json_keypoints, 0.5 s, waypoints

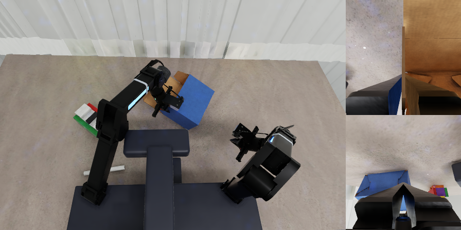R 224 -306 134, 43 55 -71, -78 62 1, 0. L 388 -28 124, -13 -32 -94, 88 -47 4, 2. Camera -97 -32 945, 49 -2 -87, -2 -100 1
{"right": {"points": [171.9, -372.7, 219.1, 231.8, -312.6, 133.7, 216.1, -300.1, 133.8]}, "left": {"points": [402.7, 10.3, 236.6, 397.6, -33.5, 124.4, 377.7, -23.1, 123.5]}}

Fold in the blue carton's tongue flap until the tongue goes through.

{"right": {"points": [171.9, -372.9, 219.0, 231.7, -312.5, 133.7, 216.0, -300.1, 133.8]}, "left": {"points": [394.0, 65.5, 283.9, 409.5, 36.5, 168.0, 395.4, 50.9, 164.3]}}
